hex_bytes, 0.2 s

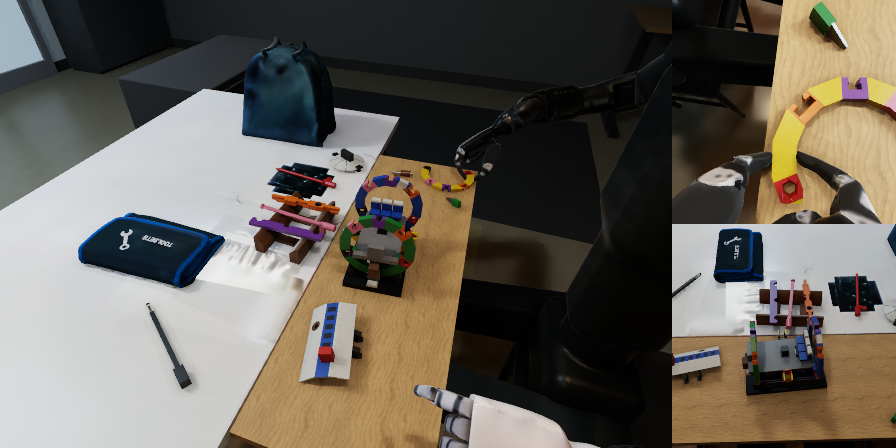R 349 561 872, -11 87 -49, -97 1 23, 18, tips 9 93 176, 9 133 187, -6 89 119, -24 94 123, -44 99 121. L 99 424 220, -61 49 62, -71 -69 -15, 22, tips -13 103 175, -12 149 179, 3 103 116, 23 104 115, 41 111 118. Camera 570, 0 63 77, 100 0 0

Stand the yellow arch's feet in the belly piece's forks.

8018017E57FC7FE80AFFF8008008008008008008008008008008008008008008007DD80A8077FD7FA80FB0A800800800800800800800800800800800800800800800
